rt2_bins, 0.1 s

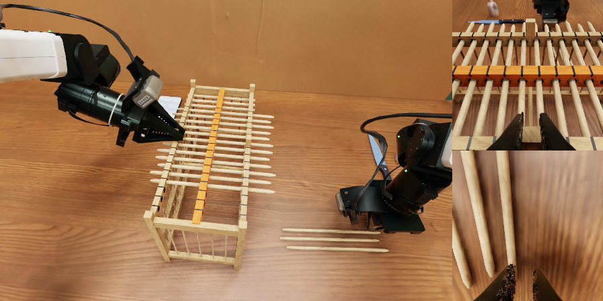R 279 -329 28, 4 -2 -100, 100 5 4, 14. L 351 80 187, -4 -91 -42, -100 4 0, 12. Camera 23 -31 523, 66 3 -75, 7 -100 2

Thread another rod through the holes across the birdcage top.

0 128 128 128 128 128 128 218 128 128 128 128 128 128 255
